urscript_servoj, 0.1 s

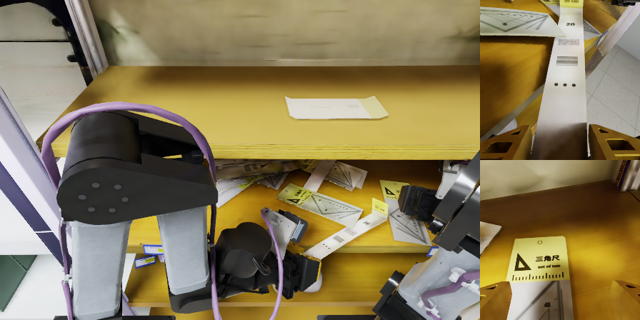R joints -49 74 11 32 -32 -16, 257 -397 65, 87 -21 -44, -24 -97 -2, 67. L joints -72 110 15 74 -7 -26, 133 -119 31, 40 -85 -34, -77 -51 38, 35. Camera -155 6 526, 76 1 -65, 0 -100 -1
servoj([-0.8638, 1.2913, 0.1845, 0.5638, -0.5498, -0.2876]) # right
rq_move(72) # right
servoj([-1.2576, 1.9134, 0.2632, 1.2987, -0.1166, -0.4571]) # left
rq_move(158) # left

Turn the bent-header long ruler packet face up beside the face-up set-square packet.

servoj([-0.8965, 1.3054, 0.2197, 0.5311, -0.6088, -0.3287]) # right
rq_move(70) # right
servoj([-1.2323, 1.9132, 0.2613, 1.2977, -0.0560, -0.4872]) # left
rq_move(187) # left
